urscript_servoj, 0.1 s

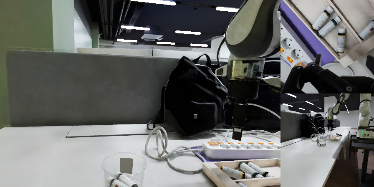R joints -15 6 14 -148 -4 155 -44, 451 -5 136, 2 -2 -100, -72 69 -3, 88. Camera 42 381 311, 97 -20 -13, -20 -98 4
servoj([-0.2562, 0.0989, 0.2454, -2.5763, -0.0691, 2.7005, -0.7628])
rq_move(0)

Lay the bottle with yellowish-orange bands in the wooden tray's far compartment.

servoj([-0.2657, 0.0790, 0.2569, -2.5940, -0.0091, 2.6806, -0.8227])
